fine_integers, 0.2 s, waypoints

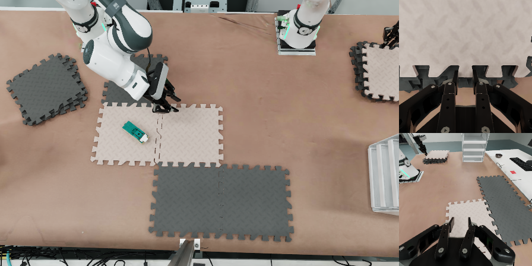R 477 -59 212, 10 64 -76, 99 -16 0, 42. L 68 941 63, 13 -2 -99, -15 -99 0, 25. Camera 872 45 1041, -32 -2 -95, -2 100 -1
47726,-5933,21206,-19710,-16820,-7233,4201,6803,94123,6316,31201,-2311,2020,2545

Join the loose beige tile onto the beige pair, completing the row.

47711,-5912,21221,-19709,-16800,-7238,4217,6881,94107,8259,31180,-2509,1985,0
